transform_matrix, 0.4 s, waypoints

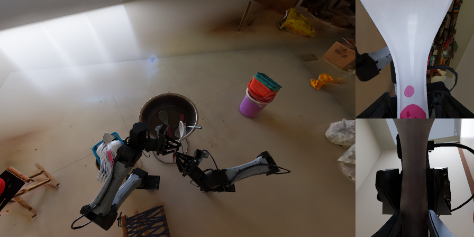R 69 18 712, 64 75 19, 1 23 -97, 25. L 108 19 715, 0 -98 -17, 0 -17 98, 47. Camera -133 8 1352, 52 2 -85, 3 -100 0
right matrix: 0.768 0.008 0.640 0.069 -0.624 0.235 0.745 0.018 -0.144 -0.972 0.185 0.712; gripper: 0.025
left matrix: 1.000 0.000 0.004 0.108 0.004 -0.174 -0.985 0.019 0.000 0.985 -0.174 0.715; gripper: 0.047

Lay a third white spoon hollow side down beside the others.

right matrix: 0.815 0.071 0.575 0.036 -0.578 0.172 0.798 -0.013 -0.042 -0.983 0.181 0.699; gripper: 0.000
left matrix: 1.000 0.001 0.006 0.109 0.006 -0.207 -0.978 0.049 0.000 0.978 -0.207 0.717; gripper: 0.048
